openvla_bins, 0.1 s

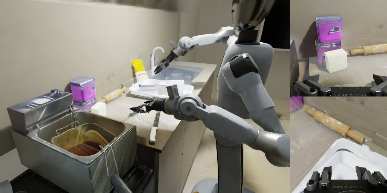R 77 -182 1414, -72 66 19, -16 -43 89, 46. L -39 43 942, -73 2 68, 65 -26 71, 102. Camera 685, 0 -93 -37

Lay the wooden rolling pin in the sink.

119 129 125 133 121 126 123 128 128 128 128 128 128 255
